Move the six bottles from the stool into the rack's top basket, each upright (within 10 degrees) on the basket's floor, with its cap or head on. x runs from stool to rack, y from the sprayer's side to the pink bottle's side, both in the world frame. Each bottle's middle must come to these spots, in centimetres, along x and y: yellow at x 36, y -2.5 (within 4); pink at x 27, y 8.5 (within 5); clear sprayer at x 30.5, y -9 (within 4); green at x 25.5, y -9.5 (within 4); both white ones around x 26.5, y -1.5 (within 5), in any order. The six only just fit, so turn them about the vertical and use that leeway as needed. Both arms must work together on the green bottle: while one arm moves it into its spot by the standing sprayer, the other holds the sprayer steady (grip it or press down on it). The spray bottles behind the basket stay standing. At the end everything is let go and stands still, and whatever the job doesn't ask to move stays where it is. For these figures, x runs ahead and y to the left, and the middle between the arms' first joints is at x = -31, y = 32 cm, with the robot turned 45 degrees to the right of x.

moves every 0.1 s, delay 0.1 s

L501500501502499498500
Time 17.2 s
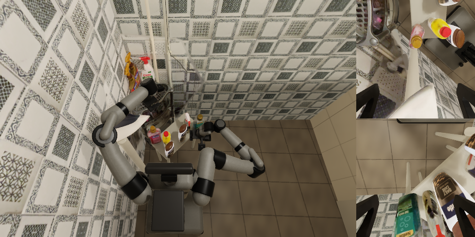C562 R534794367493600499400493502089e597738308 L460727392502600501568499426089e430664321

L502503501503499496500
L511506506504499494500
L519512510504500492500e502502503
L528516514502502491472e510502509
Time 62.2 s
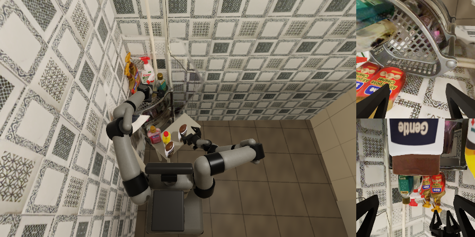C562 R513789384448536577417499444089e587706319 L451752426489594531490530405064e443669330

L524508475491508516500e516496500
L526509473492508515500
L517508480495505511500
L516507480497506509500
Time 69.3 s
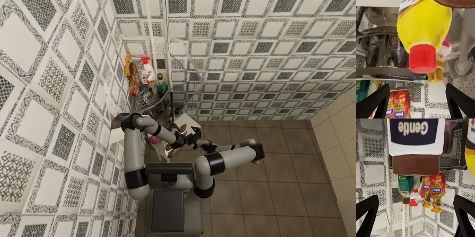C562 R513789384448536577417499444089e587706319 L479782379455577545431502427064e453679341

L501524497502500504500
L501517498502500503500
L500512497502501503500
L499506499501501502460
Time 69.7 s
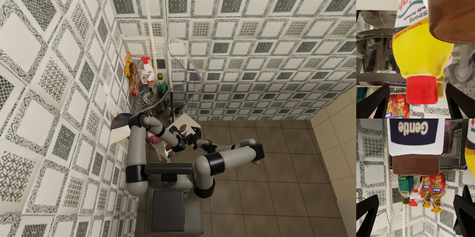C562 R513789384448536577417499444089e587706319 L479789378452574547431501427064e458686346

L499503499500500501460
L498501500500500500460
L498501500500500500468
L499501500500500500468
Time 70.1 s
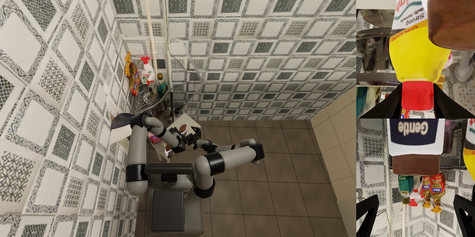C562 R513789384448536577417499444089e587706319 L479790378451573548431501428033e459687346

L499501499500500500468
L499499499
L500497499
L497489503499500499490
L493482505497500498490
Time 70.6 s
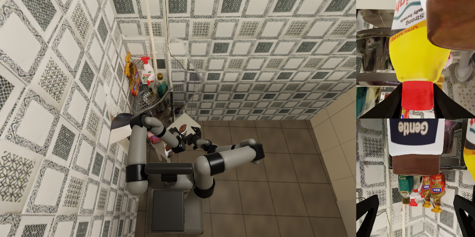C562 R513789384448536577417499444089e587706319 L479790378451574547431500428033e458686346

L491471509498499497490
L491462514501498498490
L493459514505498501490e496468475
L494460512508498504490
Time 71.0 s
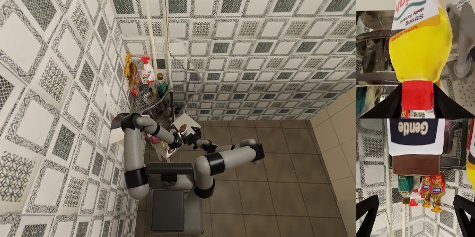C562 R513789384448536577417499444089e587706319 L476782379454578543430498428033e452678341

L498474508506500503490
L501487505503500501490
L501494503
L500493504
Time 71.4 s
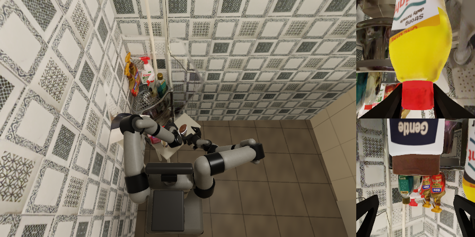C562 R513789384448536577417499444089e587706319 L475776380452574546430499428033e453672336

L500493504
L500493504
L500494504
L500495503
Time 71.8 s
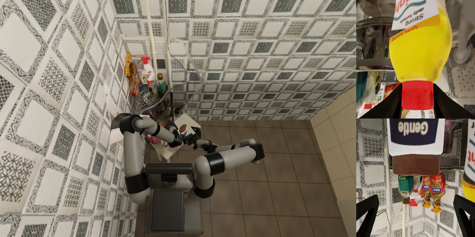C562 R513789384448536577417499444089e587706319 L475775381451574546430499428033e453672336

L500497502
hold
hold
hold
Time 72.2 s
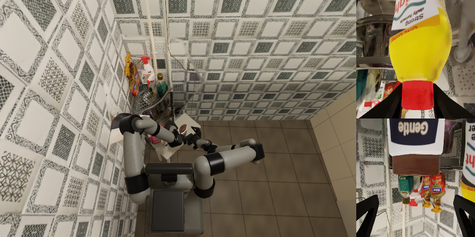C562 R513789384448536577417499444089e587706319 L475774381451574547431500428033e453671335

L500487501
L500475502
L503459507
L505451511501501500490
L509448520502502500490
